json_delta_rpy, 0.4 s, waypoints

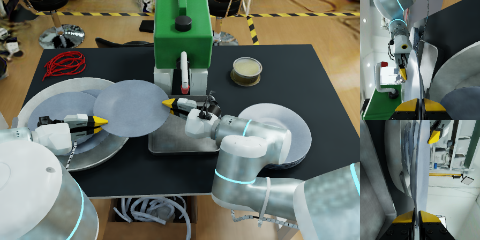R 723 61 105, 46 87 -18, 6 17 98, 4. L 641 250 111, 39 -88 -28, -16 23 -96, 3. Camera 57 38 845, 63 -2 -78, -2 -100 1

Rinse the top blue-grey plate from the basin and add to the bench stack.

{"right": {"position": {"x": -0.5, "y": -25.0, "z": 0.0}, "rotation": {"roll": -0.9, "pitch": -1.4, "yaw": -1.1}, "grip": 0.00}, "left": {"position": {"x": -5.5, "y": -24.9, "z": 0.0}, "rotation": {"roll": -1.3, "pitch": -0.6, "yaw": -0.6}, "grip": 0.00}}
